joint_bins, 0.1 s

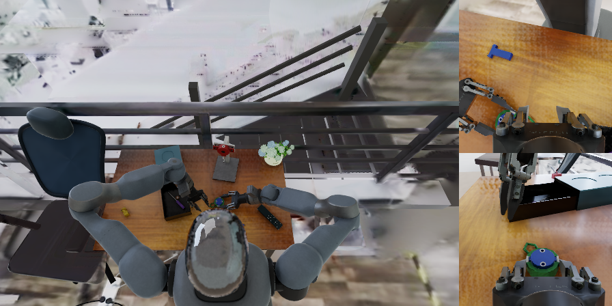R joints 6 44 -77 92 54 7 -24, 415 31 12, 8 86 -50, 99 -10 -1, 52. L joints -36 -41 87 -101 -11 -28 58, 361 107 68, -25 -37 -89, -37 89 -27, 45. Camera -94 -32 1268, 55 1 -84, -1 -100 -1

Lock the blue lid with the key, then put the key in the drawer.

128 128 128 128 128 128 128 26 130 133 128 127 121 132 125 112
